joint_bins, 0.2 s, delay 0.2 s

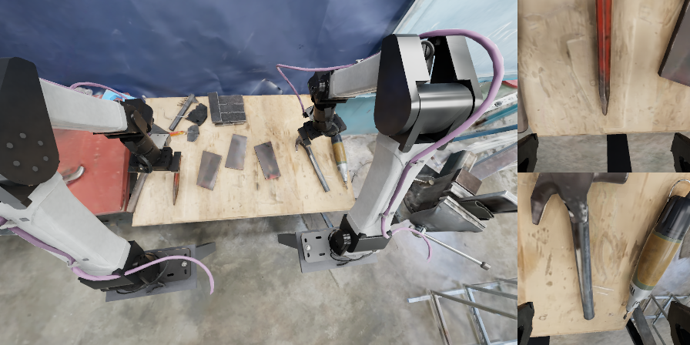R joints -2 127 71 -39 16 -13, 342 -294 143, -10 -27 -96, 23 -94 24, 89. L joints 1 120 56 -34 -1 6, 279 248 136, -14 2 -99, -9 -100 0, 89. Camera 55 -1 754, 29 -9 -95, -12 -99 6

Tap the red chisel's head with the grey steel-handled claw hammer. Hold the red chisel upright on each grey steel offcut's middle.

done
